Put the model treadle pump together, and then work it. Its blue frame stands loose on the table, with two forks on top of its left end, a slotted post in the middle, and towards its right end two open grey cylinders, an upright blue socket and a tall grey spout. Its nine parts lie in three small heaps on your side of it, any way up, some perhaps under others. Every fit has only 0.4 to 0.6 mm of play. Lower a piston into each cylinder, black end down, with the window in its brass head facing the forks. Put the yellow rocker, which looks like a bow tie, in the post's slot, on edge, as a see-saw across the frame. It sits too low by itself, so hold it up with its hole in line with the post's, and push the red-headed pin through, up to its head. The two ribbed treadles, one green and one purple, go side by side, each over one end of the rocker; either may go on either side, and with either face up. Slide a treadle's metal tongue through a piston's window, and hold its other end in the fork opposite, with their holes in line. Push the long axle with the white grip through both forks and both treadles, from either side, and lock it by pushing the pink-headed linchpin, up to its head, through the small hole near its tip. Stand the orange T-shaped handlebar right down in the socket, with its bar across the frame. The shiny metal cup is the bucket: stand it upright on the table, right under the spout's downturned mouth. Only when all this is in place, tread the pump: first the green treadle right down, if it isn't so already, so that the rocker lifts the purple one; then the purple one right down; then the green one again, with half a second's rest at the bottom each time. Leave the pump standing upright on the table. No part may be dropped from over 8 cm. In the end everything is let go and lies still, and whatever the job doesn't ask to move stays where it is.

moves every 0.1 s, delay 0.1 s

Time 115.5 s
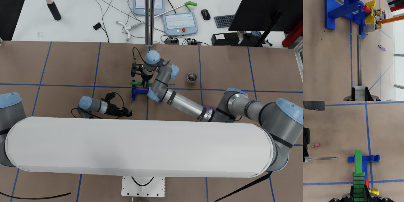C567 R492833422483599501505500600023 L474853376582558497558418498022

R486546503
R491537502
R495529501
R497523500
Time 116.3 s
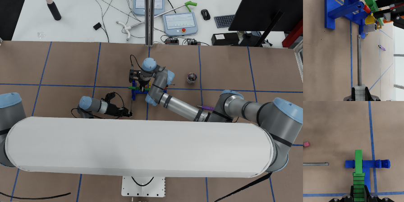C567 R487850422483598501504500600023 L474853376582558497558418498022

hold
hold
hold
hold
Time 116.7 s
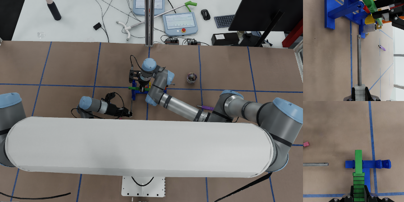C567 R487851422482598501504500600023 L474853376582558497558418498022

hold
R500500500501500502490
R500500500501501504490
R501500500501501505490
R501500500501501506490
R502500501501501506490
R502500501501501506490
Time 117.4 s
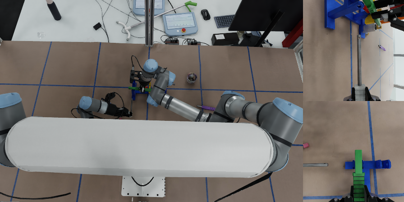C567 R487851422479598502505499600023 L474853376582558497558418498022

R502499501501500504490
R503499502501500503490
R504498502
R504498502
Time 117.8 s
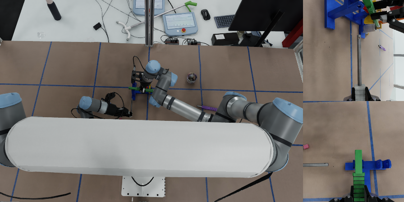C567 R487852422475597502505499600023 L474853376582558497558418498022

R504498502
R503498502
R503498502
R503498501
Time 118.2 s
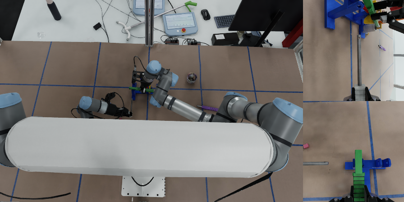C567 R488852422474597503505499600023 L474853376582558497558418498022

R503498501
R503499501
R502500500
R502500500
